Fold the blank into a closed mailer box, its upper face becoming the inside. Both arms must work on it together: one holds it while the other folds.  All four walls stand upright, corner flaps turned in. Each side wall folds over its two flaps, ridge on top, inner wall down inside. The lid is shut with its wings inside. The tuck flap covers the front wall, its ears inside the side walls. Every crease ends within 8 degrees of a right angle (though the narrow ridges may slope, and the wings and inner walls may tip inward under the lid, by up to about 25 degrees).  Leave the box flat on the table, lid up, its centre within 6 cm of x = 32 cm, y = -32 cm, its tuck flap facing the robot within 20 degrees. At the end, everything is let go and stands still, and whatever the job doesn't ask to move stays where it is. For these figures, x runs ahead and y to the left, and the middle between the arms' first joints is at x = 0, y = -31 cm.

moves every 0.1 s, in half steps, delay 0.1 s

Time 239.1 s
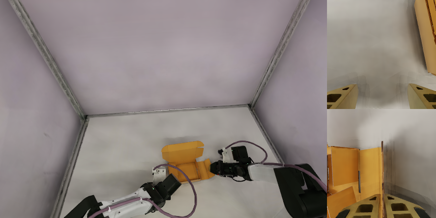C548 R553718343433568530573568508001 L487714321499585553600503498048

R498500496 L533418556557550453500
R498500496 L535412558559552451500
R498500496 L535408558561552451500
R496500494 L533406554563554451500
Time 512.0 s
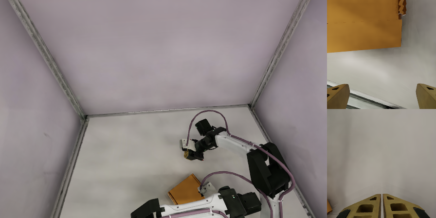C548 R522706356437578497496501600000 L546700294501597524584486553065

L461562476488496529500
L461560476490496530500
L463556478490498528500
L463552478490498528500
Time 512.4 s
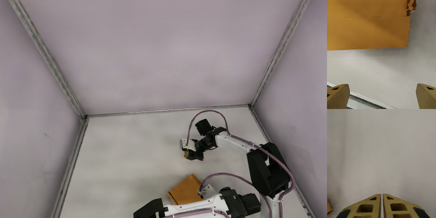C548 R522706356437578497496501600000 L546704293499598522582489556065

L463546478491500526500
L463542480493502526500
L463542482493502526500
L463542482493502526500
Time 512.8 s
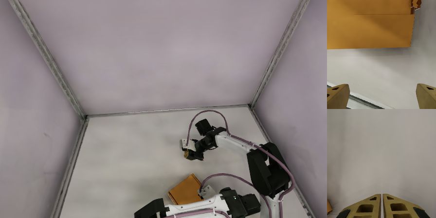C548 R522706356437578497496501600000 L546704293498598521582490556065

L463542482493502526500
L465536482495502524500
L469522486495502520500
L474508491497502514500
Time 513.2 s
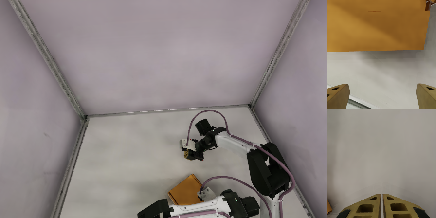C548 R522706356437578497496501600000 L544709291492598519583496556065

L480500497498500508500
L488500499
L494500500
L496500502
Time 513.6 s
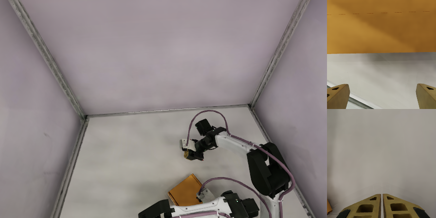C548 R522706356437578497496501600000 L542709290488598518583500556065

hold
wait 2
L490518501
L482536503500498500500
L485542509
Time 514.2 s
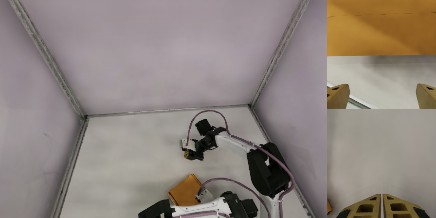C548 R522706356437578497496501600000 L541710290486597517583502556065

L507528516503498488500
L521508523505500482500
L523498527505500482500
L516490529505500484500
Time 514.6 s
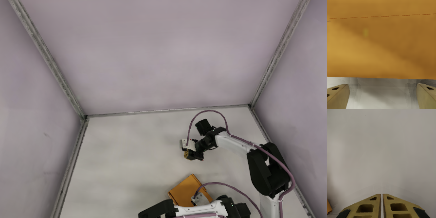C548 R522706356437578497496501600000 L536719289480597516583507556065

L516484529505500484500
L506480530505506486500
L496480536505512486500
L486480541505516488500
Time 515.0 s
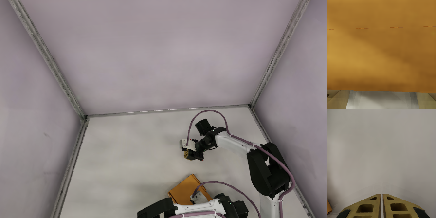C548 R522706356437578497496501600000 L535720291482597516583506555065

L484478543505518488500
L486480543505520488500
L490478544505522488500
L490478546507524488500
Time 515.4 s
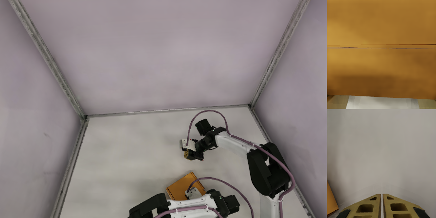C548 R522706356437578497496501600000 L530720294484597516586506551065

L490478546507524488500
L489478547507524488500
L491478548507522488500
L493478550509522488500
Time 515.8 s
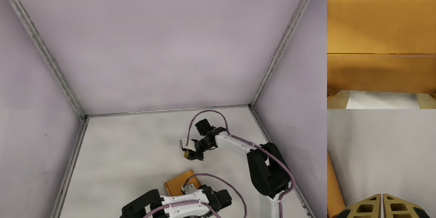C548 R522706356437578497496501600000 L525720298486598516591507541065

L493478550509524488500
L493478552509524488500
L491478552509524488500
L493478554511524489500
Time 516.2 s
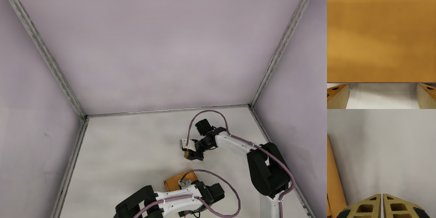C548 R522706356437578497496501600000 L521720303488598516594507532065

L493478554511524489500
L502478544511518489500
L504478544511516489500
L506476542511516489500
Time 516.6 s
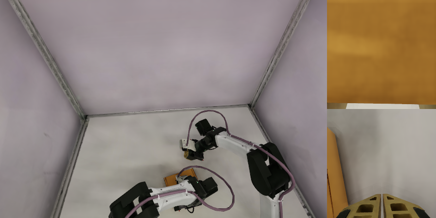C548 R522706356437578497496501600000 L517720307490598516597506524065

L504476544511514489500
L506476538511512489500
L508476536511510489500
L508478536511510489500
